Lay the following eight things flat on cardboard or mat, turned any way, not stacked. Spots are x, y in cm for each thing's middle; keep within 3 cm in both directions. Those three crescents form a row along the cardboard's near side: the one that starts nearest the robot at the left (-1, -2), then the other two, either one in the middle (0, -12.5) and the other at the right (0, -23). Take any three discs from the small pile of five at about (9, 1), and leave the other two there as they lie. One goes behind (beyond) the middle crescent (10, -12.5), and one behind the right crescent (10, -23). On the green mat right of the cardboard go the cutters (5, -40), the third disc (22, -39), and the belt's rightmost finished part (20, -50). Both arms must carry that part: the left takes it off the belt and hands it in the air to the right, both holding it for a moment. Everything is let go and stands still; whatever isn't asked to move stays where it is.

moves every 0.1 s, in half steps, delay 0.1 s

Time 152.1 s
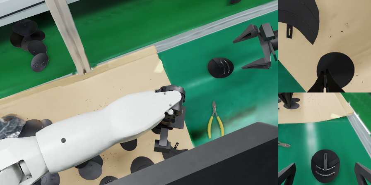C571 R577726359413547481479500598088e659633291 L520741309499600499401499515003e424676261

L504516501
L504514500
L505516498e508516486
L504514500e508518486
L506512496499500497517
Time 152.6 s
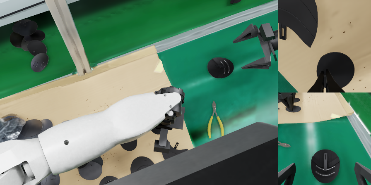C571 R577726359413547481479500598088e659633291 L520745309499600500401499514003e425678259

L504502500501500498517
L500496504503500499514
L500496504
L500496504
L501496503
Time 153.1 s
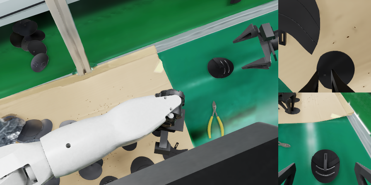C571 R577726359413547481479500598088e659633291 L520747308499600500401499515018e425680258

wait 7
L500478500
L500456500
L486440497500498500500
L470442494500494500500
L447464487499490502500
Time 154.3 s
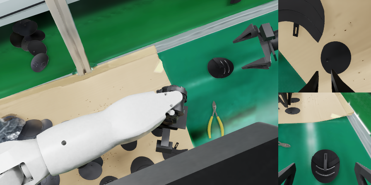C571 R577726359413547481479500598088e659633291 L521738308500600500401500514018e423677259

L433484479499488502500e440474478
L426498474499486502500e435474469
L424500476499486502500
L425502476499486502500
L429506473497486501500
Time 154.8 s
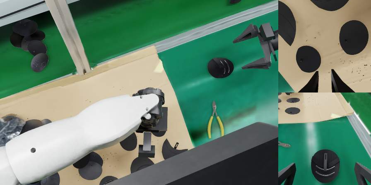C571 R577726359413547481479500598088e659633291 L506733304500600501400500504018e410672253

L430506472497486501500
L429504473499486502500
L429504473500486500500
L427504473500486500500
L425504472497484501500
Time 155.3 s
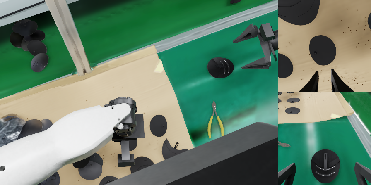C571 R577726359413547481479500598088e659633291 L490733298500600500400500493018e398669241

L429504473497486501500
L455504482497492501500
L462504482499492502500
L464502483500492500500
L464502481498492499500
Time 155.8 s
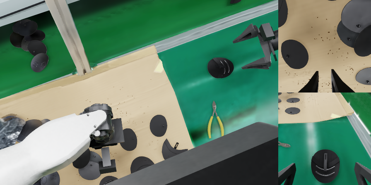C571 R577726359413547481479500598088e659633291 L477734294500600500401500484018e390665232

L462504487499494502500
L474504490499494502500
L478504489
L482504491498496499500
L482504491
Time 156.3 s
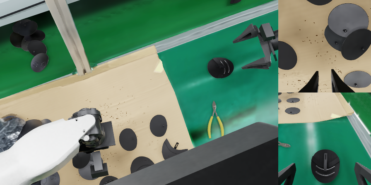C571 R577726359413547481479500598088e659633291 L471734292499600500402499480018e387662226

L481504493500496500500
L484504491
L484502491499496502500
L490502494
L495502496
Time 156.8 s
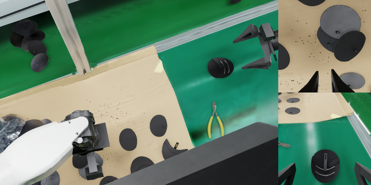C571 R577726359413547481479500598088e659633291 L468734291500600500403500477018e385661223

L498502495
L498502495
L497502497
hold
hold
